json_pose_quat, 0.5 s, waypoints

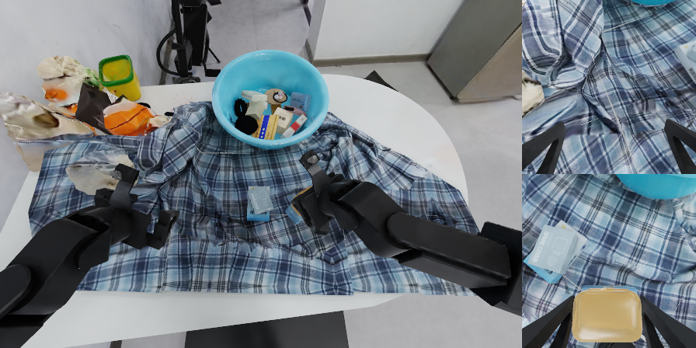R 440 -81 81, 47 34 -81, 58 -81 0, 63. L 400 245 115, 63 -23 -74, -36 -93 0, 100. Base. Camera 219 24 569, 50 0 -87, 0 -100 0
{"right": {"position": [0.440, -0.081, 0.081], "rotation": [0.092, -0.906, -0.293, -0.290], "gripper": 0.063}, "left": {"position": [0.400, 0.245, 0.115], "rotation": [0.062, 0.918, -0.170, 0.352], "gripper": 0.100}, "base": [0.000, 0.000, 0.000]}

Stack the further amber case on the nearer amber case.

{"right": {"position": [0.442, -0.084, 0.076], "rotation": [0.088, -0.909, -0.291, -0.287], "gripper": 0.060}, "left": {"position": [0.399, 0.245, 0.115]}}
